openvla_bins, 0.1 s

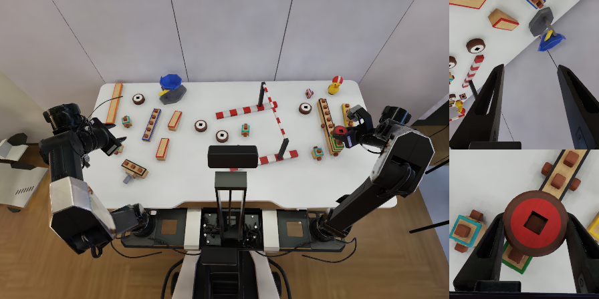R 425 -62 893, -34 -17 92, 86 -45 23, 51. L -336 -53 767, 17 -24 96, -65 -76 -7, 48. Camera 859, -2 -47 -88

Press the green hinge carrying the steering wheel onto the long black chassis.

128 128 129 128 128 128 181 128 128 128 128 128 128 128
